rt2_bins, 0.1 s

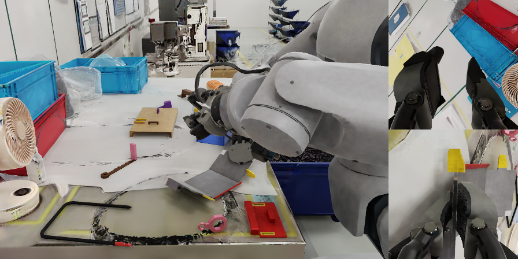R 320 89 31, 17 85 -50, 41 40 82, 3. L 437 222 197, 42 -84 -35, 52 54 -67, 20. Camera 447 791 400, -2 -93 -38, -100 2 0

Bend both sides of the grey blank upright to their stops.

0 128 127 132 127 128 128 255 130 120 126 128 128 128 214
